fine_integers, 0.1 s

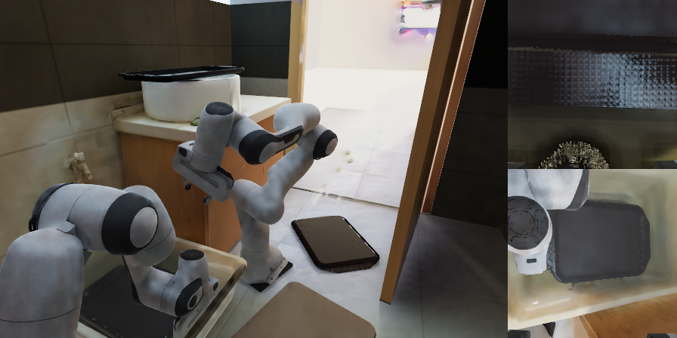R 85 -171 459, 34 -2 -94, 93 -9 34, 66. L 46 -74 32, 0 0 -100, 0 -100 0, 73. Camera -418 477 864, 40 -83 -38, -90 -44 0
8513,-17084,45893,21164,19320,3517,6643,4583,-7426,3173,-31382,-61,26,7273

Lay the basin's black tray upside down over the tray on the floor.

8491,-16880,45891,21111,19368,3443,6608,5281,-7062,6134,-31397,-273,37,7450
